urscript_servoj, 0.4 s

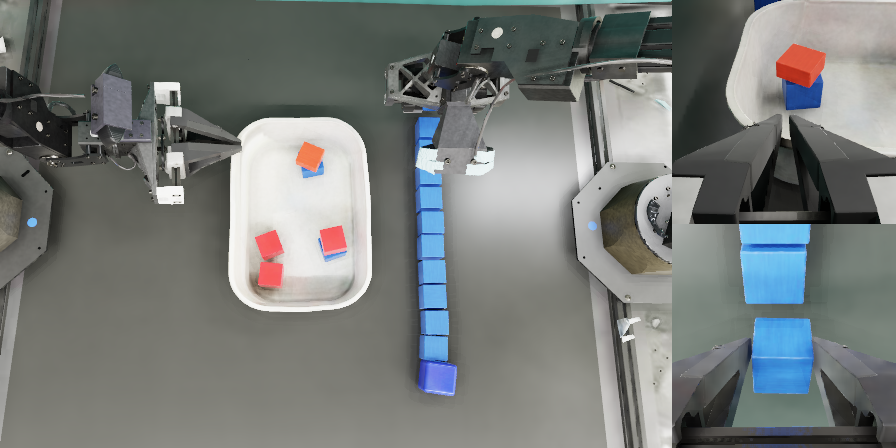R joints -24 6 30 -15 48 -105, 178 -158 56, 21 1 -98, -2 100 0, 29. L joints 27 15 69 22 -70 -3, 97 118 75, 10 -97 -24, -99 -11 1, 0. Camera -137 -4 677, 21 -3 -98, 1 -100 4
servoj([-0.4135, 0.1132, 0.5309, -0.2568, 0.8463, -1.8301]) # right
rq_move(122) # right
servoj([0.4752, 0.2551, 1.2028, 0.3893, -1.2291, -0.0595]) # left
rq_move(255) # left

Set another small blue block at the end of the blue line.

servoj([-0.4071, 0.1235, 0.5502, -0.2647, 0.8296, -1.8284]) # right
rq_move(174) # right
servoj([0.4744, 0.2609, 1.1992, 0.4019, -1.2112, -0.0619]) # left
